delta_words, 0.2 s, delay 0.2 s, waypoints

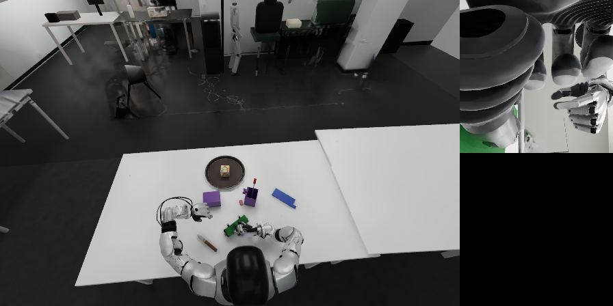R 19 1004 344, -64 13 75, 77 10 64, 19, tips -5 -85 129, -7 -116 130, 4 -79 86, 19 -84 84, 33 -87 74. L -146 942 350, 1 100 0, 95 -1 32, 33, tips -13 74 136, -14 120 135, -1 79 85, 14 83 83, 28 83 77. Camera 1062, -1 77 64, 100 2 0

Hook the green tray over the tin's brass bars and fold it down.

R left 2 down 4 away 2 tipnear 5 cw 2 tipright 3 close 17t499501501i500500500m500500500r500500500 L right 0 tipaway 0 open 2t500500500i500500500
